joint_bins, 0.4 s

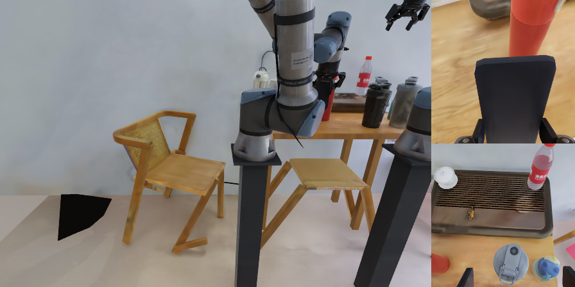R joints -71 -53 -112 -78 82 15, 373 -355 416, 48 0 -88, 3 -100 1, 88. L joints -130 -70 -141 -32 100 -17, 253 -23 170, 45 -15 -88, -34 -94 -1, 60. Camera -811 445 384, 92 -1 -40, 0 -100 0

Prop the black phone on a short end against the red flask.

128 128 128 128 128 128 255 110 118 134 134 149 106 57
